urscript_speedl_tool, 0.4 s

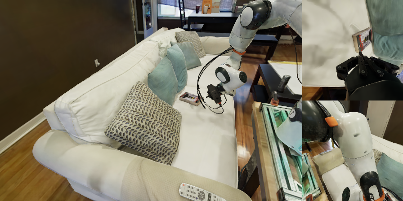R 409 711 1028, -31 77 56, -39 -64 66, 0. Camera 961, -2 58 82, 100 4 0

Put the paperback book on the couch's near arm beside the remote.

speedl(in_tool([0.006, -0.066, 0.113, 0.00, 0.18, -0.22]), a=5)
rq_move(254)
